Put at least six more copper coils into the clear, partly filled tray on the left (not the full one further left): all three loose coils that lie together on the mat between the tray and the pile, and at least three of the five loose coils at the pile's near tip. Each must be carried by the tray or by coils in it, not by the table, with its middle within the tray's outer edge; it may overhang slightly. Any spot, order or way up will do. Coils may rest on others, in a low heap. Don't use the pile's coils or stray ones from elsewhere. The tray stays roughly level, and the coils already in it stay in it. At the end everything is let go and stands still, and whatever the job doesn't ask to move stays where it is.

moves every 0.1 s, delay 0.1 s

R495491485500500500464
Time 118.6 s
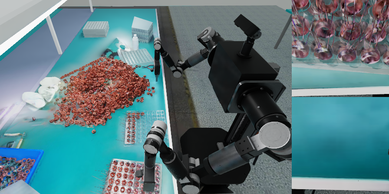C542 R523733569502600498498502600074e570726580 L502713336497600501503499600074e550708333

R490482469501500500464
R486485457501500501485
R484491450
R488495459
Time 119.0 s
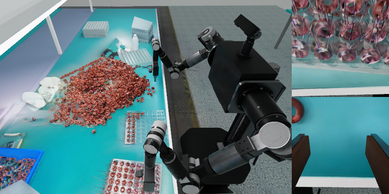C542 R519728555501600500499500600040e563723571 L502713336497600501503499600074e550708333

R491499471
R496500485
R500500497
hold
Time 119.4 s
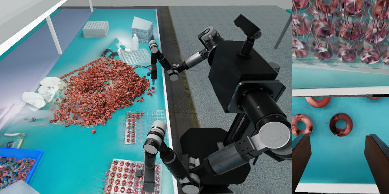C542 R516727544501600499499501600039e560721562 L502713336497600501503499600074e550708333

hold
R500516501
R500533502
R502531502
R502524501
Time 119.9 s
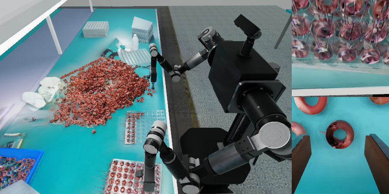C542 R515736545500600499499501600039e565725563 L502713336497600501503499600074e550708333

R501516501
R501510501
R500506500500500500472
R501502500500500500472
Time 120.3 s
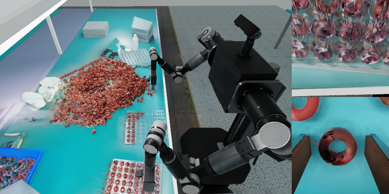C542 R515742545501600499499501600021e570728563 L502713336497600501503499600074e550708333

R501501500500500500490
R500501500500500500491
R500500500500499500491
R500500500500499500491
R500481498
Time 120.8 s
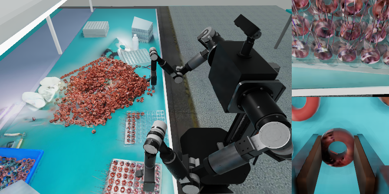C542 R515742545500600499498501600021e568727562 L502713336497600501503499600074e550708333

R500462496
R496468472500497501490
R496480450500494501490
R497491441500494500490
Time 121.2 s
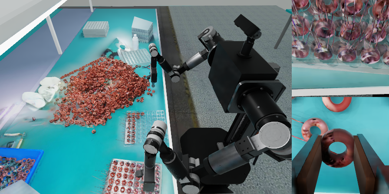C542 R515730536501600500495500600021e562722557 L502713336497600501503499600074e550708333

R496499438500494500490
R497500437500493500490
R498500435500493500490
R498500437500494500490
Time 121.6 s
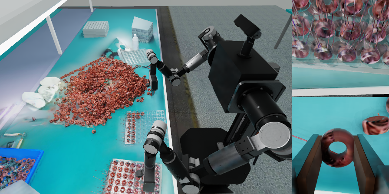C542 R513730509501600500486500599021e560717539 L502713336497600501503499600074e550708333

R498500437500494500490
R497500437500494500490e496482469
R498500439500494500490e493479473
R498507455500495500490
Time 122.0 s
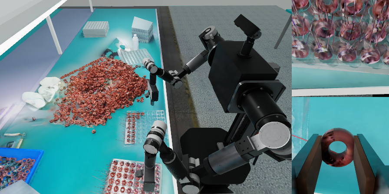C542 R512730482501600500477500597021e560711524 L502713336497600501503499600074e550708333

R499514471500497500490
R500514486
R501512497e497503508
R500506500e495501509
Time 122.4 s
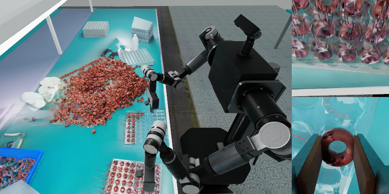C542 R512736470500600499473501596021e560709518 L502713336497600501503499600074e550708333

hold
hold
hold
R500500500500499500514
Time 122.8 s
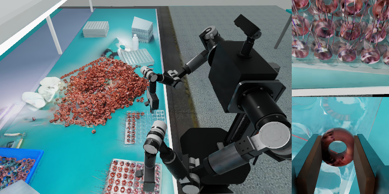C542 R511736471500600500474500596021e559709520 L502713336497600501503499600074e550708333

R500499500500499500514
R500493500500500500510
R500486500
R501483516500501500500e486496515
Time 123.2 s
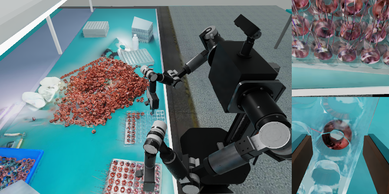C542 R511734471500600500473500596037e558708521 L502713336497600501503499600074e550708333

R502483531e485501527
R500492547500502500500
R502500554500502500500
R503503556500502500500
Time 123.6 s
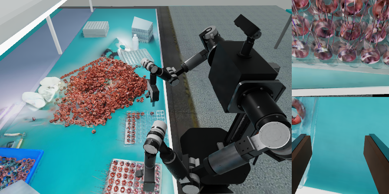C542 R513729489501600500475500597038e555711534 L502713336497600501503499600074e550708333

R503503556500502500500
R503502557500503501500
R504502557
R503502556500502500500
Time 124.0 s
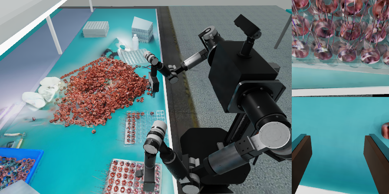C542 R514729511500600499478501598038e556716549 L502713336497600501503499600074e550708333

R503502554501503500500
R502502542
R501501531
R501501516
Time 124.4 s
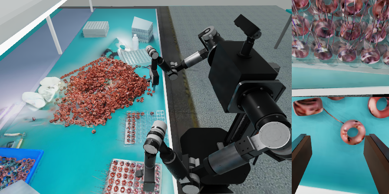C542 R516730531500600500481500598038e558719563 L502713336497600501503499600074e550708333

R501500503
hold
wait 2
R500513500
R500526500
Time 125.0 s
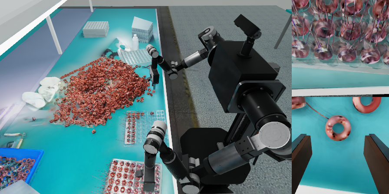C542 R516731534500600500481500598038e559720566 L502713336497600501503499600074e550708333

R501524501
R501518501
R501512500
R501508500
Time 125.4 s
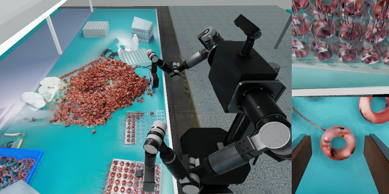C542 R516740534500600500481500598038e564724568 L502713336497600501503499600074e550708333

R500504500500500499473
R500502500500500499473
R500501500500500500490
R500500500500500500490
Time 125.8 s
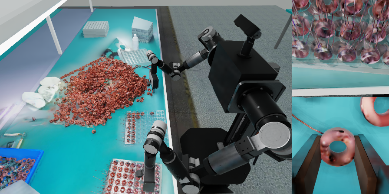C542 R516742534501600500481500598022e565724568 L502713336497600501503499600074e550708333

R500500500500500500490
hold
R500483499
R500465498
R494468477
R490477457
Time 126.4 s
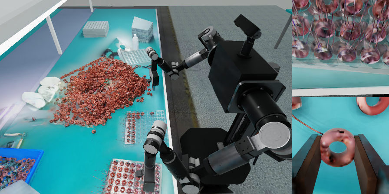C542 R516733531501600500481500598022e560721564 L502713336497600501503499600074e550708333

R491488448
R490497444
R490500444
R490500444
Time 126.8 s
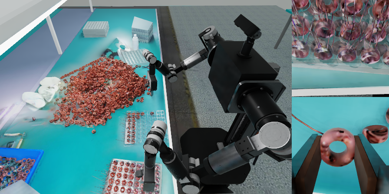C542 R511729509501600500482500598022e554715547 L502713336497600501503499600074e550708333

R491500443
R491500443
R491500445
R491500447
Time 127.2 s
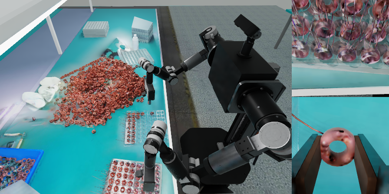C542 R506730484501600500482500598022e552708531 L502713336497600501503499600074e550708333

R494508464
R498514479
R499513490
R500511498e498503507
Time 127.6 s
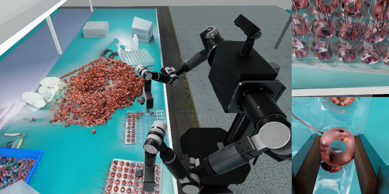C542 R504734470501600500481500598022e553703521 L502713336497600501503499600074e550708333

R501506500e497502508
hold
hold
hold
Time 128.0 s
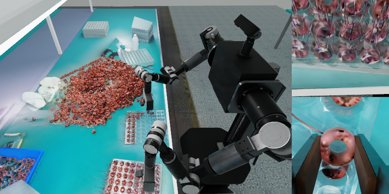C542 R504736470501600500481500598022e552704523 L502713336497600501503499600074e550708333

R499499500500500500514
R499499500500500500513
R500492500500500500508
R500484501
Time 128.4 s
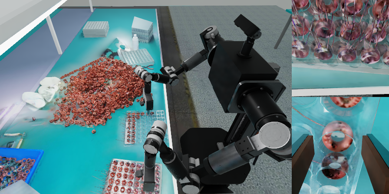C542 R504735470501600500481500598035e552704523 L502713336497600501503499600074e550708333

R500483520499506500500
R500485540499511501500
R500494553500512501500
R501500559500513500500
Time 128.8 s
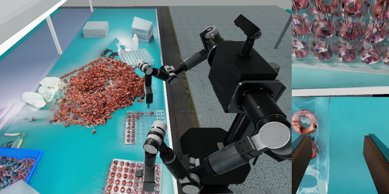C542 R504728485500600499494501600037e551706532 L502713336497600501503499600074e550708333

R500503561500514500500e501517541
R500503561500514500500
R501503561500513500500
R501503561500513500500
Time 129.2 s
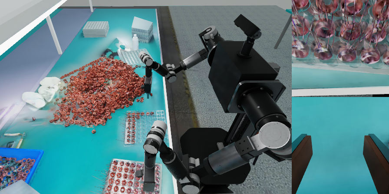C542 R505729508500600499513501599037e552712546 L502713336497600501503499600074e550708333

R500502547500509500500
R500501534500505500500
R500501517
R500500504
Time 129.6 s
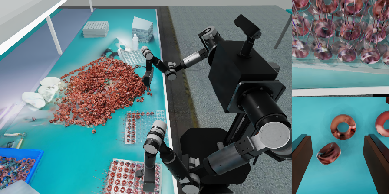C542 R505730527500600499525500597037e554716558 L502713336497600501503499600074e550708333

hold
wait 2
R500513500
R500526501
R501524501
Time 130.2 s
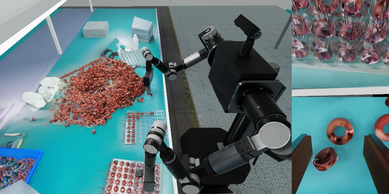C542 R505734527500600499524501597037e556718559 L502713336497600501503499600074e550708333

R501518501
R501513500
R501509500
R500505500500500500474
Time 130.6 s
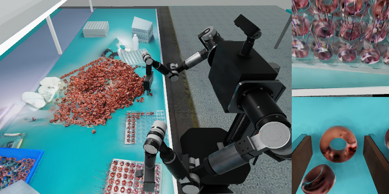C542 R505741527500600499525501597037e560721560 L502713336497600501503499600074e550708333

R500502500500500500474
R500500500500500500489
R500500501500500500489
R500500501500500500489
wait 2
R500482499
R500465497500499500490
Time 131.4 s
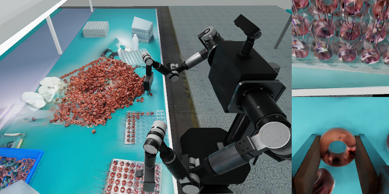C542 R506741527500600499524501597023e559721559 L502713336497600501503499600074e550708333

R495469476500494500490
R492477456500491500490
R492488446500490500490
R492498443500489501490
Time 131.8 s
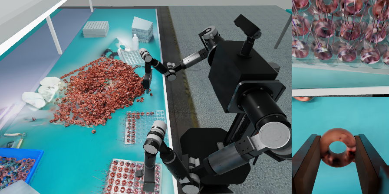C542 R503729511501600500513500599023e551712548 L502713336497600501503499600074e550708333

R493500442500489500490
R493499442500490500490
R492499443500490500490
R493500442500489500490
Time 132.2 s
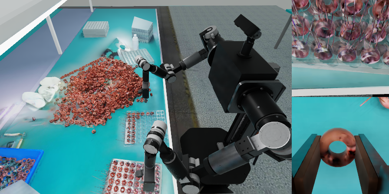C542 R500729489501600500499500600023e549705534 L502713336497600501503499600074e550708333

R493500443500490500490
R493500445500491500490
R496507462500493500490
R498514478500495500490
